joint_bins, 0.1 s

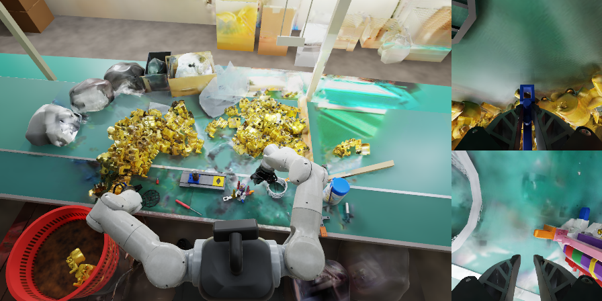R joints 8 -72 -65 -61 -52 -44 -25, 471 -165 61, -12 25 -96, -38 88 27, 18. L joints -6 -38 77 -73 28 20 -9, 480 556 45, 60 38 -71, -53 85 0, 8. Camera -119 31 1310, 54 -2 -84, -5 -100 -1

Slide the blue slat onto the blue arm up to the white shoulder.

128 128 128 128 128 128 128 54 117 128 133 111 132 134 120 0
